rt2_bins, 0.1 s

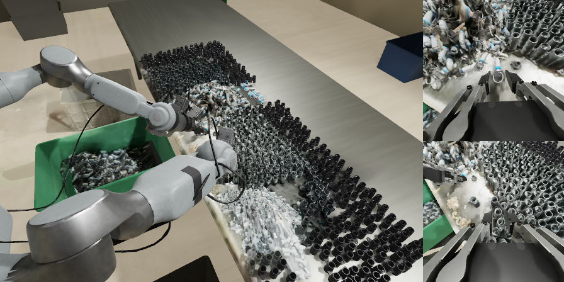R 748 26 61, 42 50 -76, 77 -64 0, 26. L 742 231 10, 60 30 -74, 45 -89 0, 32. Camera 447 -501 765, 29 63 -72, 91 -42 0

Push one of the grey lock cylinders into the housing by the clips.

0 128 128 128 128 128 128 189 128 128 128 128 128 127 255
